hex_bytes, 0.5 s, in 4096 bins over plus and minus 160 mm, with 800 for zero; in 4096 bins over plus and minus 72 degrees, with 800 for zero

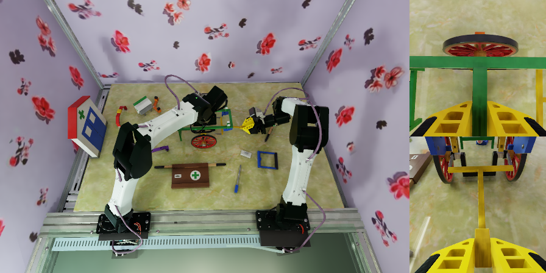R 188 789 512, -91 41 -3, -3 -1 100, 14. L -9 713 503, -3 87 49, 100 0 5, 12. Camera 847, 0 86 50, 100 0 0

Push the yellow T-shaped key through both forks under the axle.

8047FE7FA803802802FFF7E381186B800800800FFF
